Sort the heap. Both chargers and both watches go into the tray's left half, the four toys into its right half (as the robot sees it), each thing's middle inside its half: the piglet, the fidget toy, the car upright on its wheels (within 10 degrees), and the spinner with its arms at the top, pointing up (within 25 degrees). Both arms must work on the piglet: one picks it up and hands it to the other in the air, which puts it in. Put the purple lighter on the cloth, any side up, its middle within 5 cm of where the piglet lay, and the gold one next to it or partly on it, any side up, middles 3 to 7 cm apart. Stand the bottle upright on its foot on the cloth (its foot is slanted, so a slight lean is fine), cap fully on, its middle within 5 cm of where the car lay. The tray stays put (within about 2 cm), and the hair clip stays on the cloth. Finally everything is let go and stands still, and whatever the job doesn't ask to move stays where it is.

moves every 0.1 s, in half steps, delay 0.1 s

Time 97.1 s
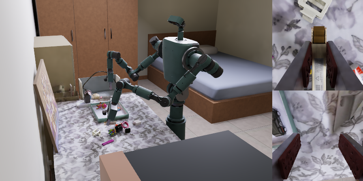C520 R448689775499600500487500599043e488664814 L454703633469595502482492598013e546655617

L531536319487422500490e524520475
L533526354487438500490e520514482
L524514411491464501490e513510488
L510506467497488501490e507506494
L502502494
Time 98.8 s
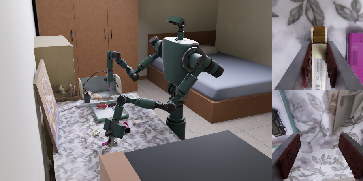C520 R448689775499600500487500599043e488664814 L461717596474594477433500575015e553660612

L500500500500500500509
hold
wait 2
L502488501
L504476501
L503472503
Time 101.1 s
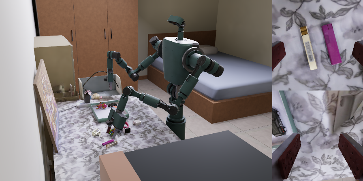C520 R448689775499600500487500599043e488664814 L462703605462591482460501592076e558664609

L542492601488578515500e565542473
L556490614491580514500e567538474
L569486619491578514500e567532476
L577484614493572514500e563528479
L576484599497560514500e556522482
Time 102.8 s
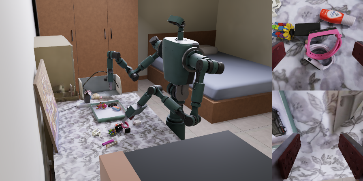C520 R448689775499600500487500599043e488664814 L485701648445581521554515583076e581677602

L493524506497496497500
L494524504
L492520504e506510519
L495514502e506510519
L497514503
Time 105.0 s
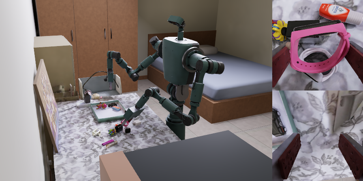C520 R448689775499600500487500599043e488664814 L482706650447583519553515584055e580679606

Le501504509
hold
hold
hold
L494500511e491500514
L478494541502498494490e467498548
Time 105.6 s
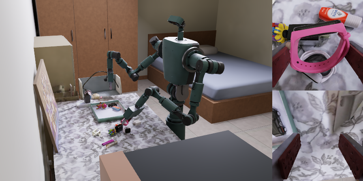C520 R448689775499600500487500599043e488664814 L482705650447582519553515584055e578679610

L463484578503496491490e438490586
L454468607503496491490e425480611
L457458616503498491490e426468618
L469452608503502491490e438462603
L482462572502502494490e460470566
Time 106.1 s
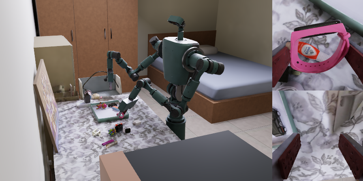C520 R448689775499600500487500599043e488664814 L473700673454586520552508585055e565675630

L493482530e484488526
L498496506
hold
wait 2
L497504508e498498506
L489516530501500498490e494492523
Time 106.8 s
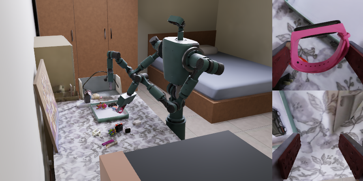C520 R448689775499600500487500599043e488664814 L472696680455587521553507585055e560671639

L478528560500502494490e486482544
L474536582498504493490e478472560
L477538598500506494490e479468567
L484538601500508494490e481464568
L493530593498508495490e483462562
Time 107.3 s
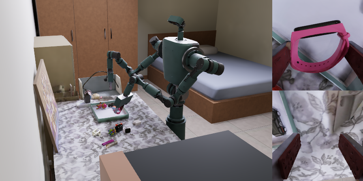C520 R448689775499600500487500599043e488664814 L467706698461590521555504583055e557666650

L497520576500506496490e488468549
L499510549501504498490e493478531
L499502519e498490512
L499500504
hold
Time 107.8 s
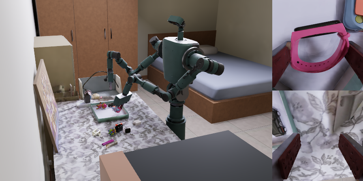C520 R448689775499600500487500599043e488664814 L466710711464591522559503581055e555661659

hold
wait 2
L502512501
L502524501
L502528501
L500530500
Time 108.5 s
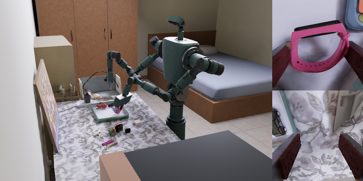C520 R448689775499600500487500599043e488664814 L466712711464590522559504581055e555661659

L500522500
L500514500
L500508500500500500516
L502502501500500500516
L502502501498500499508
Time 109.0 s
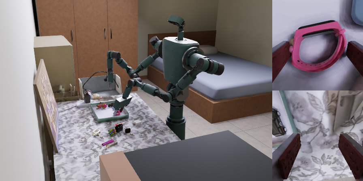C520 R448689775499600500487500599043e488664814 L465716711463590522559504581066e555662659

hold
hold
hold
L503488499
L503476497
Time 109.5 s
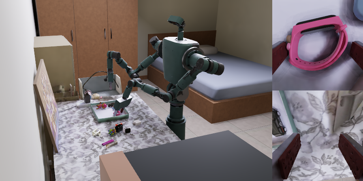C520 R448689775499600500487500599043e488664814 L466717711464591521559504581070e556662659

L505472498
L505474498
L505474498500500500487
L505474498500500500487
L505472498500502500494
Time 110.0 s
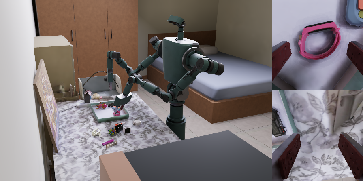C520 R448689775499600500487500599043e488664814 L467709710464591521558505581061e556662659

L506472496e506498513
L505472498e505498515
L505474498
L505474498
L505474498
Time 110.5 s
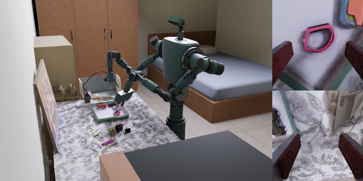C520 R448689775499600500487500599043e488664814 L469702709464591521559504581058e556661661

L505472498
L505472498
L503484499
L500496500
hold
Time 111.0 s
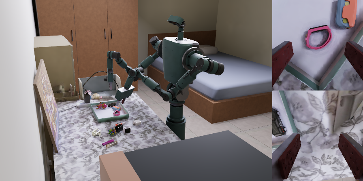C520 R448689775499600500487500599043e488664814 L470697709464591522559504581058e556661661

hold
L499502491500494500500e504504500
L499510463497482501500e515516495
L500520430494468504500e528532489
L505530400493454508500e542546484
L514532377492444510500e556554482
